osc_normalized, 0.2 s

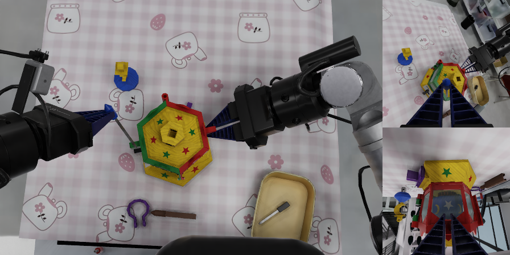R 340 -17 113, -17 75 -64, -97 -22 0, 11. L 335 161 263, 48 -62 -62, -35 -79 51, 12. Camera 162 15 968, 21 1 -98, 3 -100 0

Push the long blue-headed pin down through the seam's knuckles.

[0.000, 0.000, 0.000, 0.000, 0.000, 0.000, 1.00, 0.080, -0.060, 0.060, 0.090, -0.153, -0.131, 1.00]
